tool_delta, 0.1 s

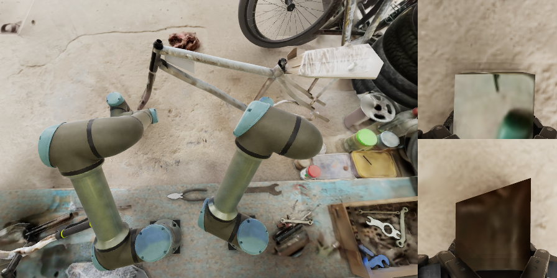R 295 1088 502, 0 100 0, -99 0 12, 79. L -426 1103 524, 0 100 0, -98 0 -18, 86. Camera 1123, 3 92 38, 100 -3 0

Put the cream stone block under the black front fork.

R500500500500500500509 L501499500500500500502
